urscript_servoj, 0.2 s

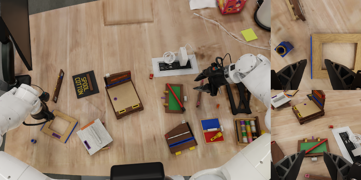R joints -139 42 99 -77 81 -18 57, 456 -294 191, 14 63 -77, 98 -22 0, 37. L joints 147 38 -102 -85 -92 39 -21, 396 413 56, 3 -2 -100, -50 -87 0, 36. Camera 16 -1 1169, 40 -2 -91, -7 -100 -1
servoj([-2.4264, 0.7415, 1.7355, -1.3467, 1.4091, -0.3078, 0.9977]) # right
rq_move(140) # right
servoj([2.5648, 0.6631, -1.7798, -1.4849, -1.6014, 0.6736, -0.3661]) # left
rq_move(142) # left

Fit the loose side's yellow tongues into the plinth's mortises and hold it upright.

servoj([2.5624, 0.6622, -1.7788, -1.4863, -1.6014, 0.6737, -0.3661]) # left
rq_move(139) # left
